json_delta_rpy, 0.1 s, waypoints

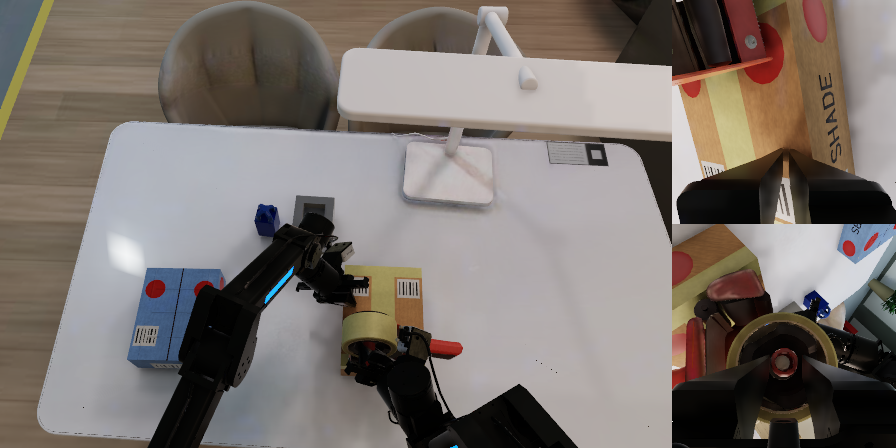R 322 -72 192, 73 38 -56, 7 78 62, 23. L 449 -41 90, -16 -56 -81, 20 79 -58, 0. Camera 67 -26 1104, 49 2 -87, 3 -100 -1

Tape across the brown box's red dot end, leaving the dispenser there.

{"right": {"position": {"x": -8.7, "y": -37.9, "z": -0.2}, "rotation": {"roll": -0.4, "pitch": 0.3, "yaw": 0.5}, "grip": 0.00}, "left": {"position": {"x": -0.7, "y": 1.0, "z": -4.0}, "rotation": {"roll": 0.4, "pitch": 0.2, "yaw": 0.0}}}
